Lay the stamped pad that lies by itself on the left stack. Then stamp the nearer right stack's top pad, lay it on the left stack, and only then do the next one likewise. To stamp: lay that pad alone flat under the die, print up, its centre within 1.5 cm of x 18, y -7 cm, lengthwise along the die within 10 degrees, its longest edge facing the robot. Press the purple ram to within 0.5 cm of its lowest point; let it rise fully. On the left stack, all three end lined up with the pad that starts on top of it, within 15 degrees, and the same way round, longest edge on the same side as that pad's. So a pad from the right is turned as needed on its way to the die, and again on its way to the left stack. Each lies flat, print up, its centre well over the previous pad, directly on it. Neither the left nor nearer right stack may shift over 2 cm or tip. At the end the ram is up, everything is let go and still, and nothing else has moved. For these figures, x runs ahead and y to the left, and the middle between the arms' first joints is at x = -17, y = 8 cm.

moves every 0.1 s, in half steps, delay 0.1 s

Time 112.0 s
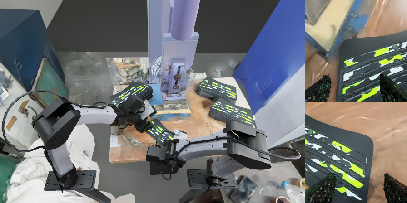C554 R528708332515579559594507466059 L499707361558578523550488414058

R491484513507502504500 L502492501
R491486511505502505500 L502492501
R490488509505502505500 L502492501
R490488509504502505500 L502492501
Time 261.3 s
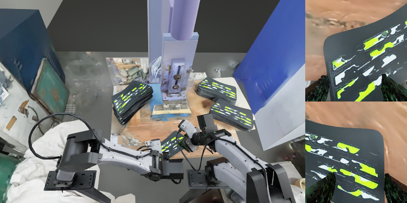C554 R538709340452583528562510578059 L508710318506583556598484513062

R487516439478486504500 L503510487
R488514441479486506500 L504508491
R488514441479486506500 L504508491
R496512455479486506500 L497496488
R502508468479486506500 L490484488
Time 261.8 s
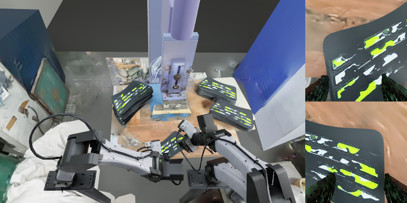C554 R537709339452583528562510578059 L508710318506583555598484513062

R505498480481488505500 L486456485
R509492489482488503500 L481430483
R512480492489490499500 L480424479505510505500
R518466497493490498500 L476424480514522515500
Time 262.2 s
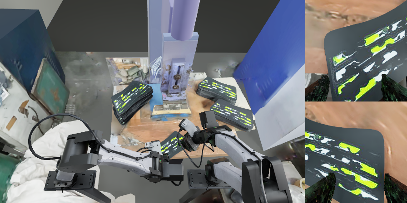C554 R538708339447582519558519579059 L508707316507584554598483513062

R523444500496492493500 L470438481522532525500
R525422510499490490500 L463448487528538534500
R537410527503486487507 L463448494531538535495
R554418531501486481507 L464448498532536533495
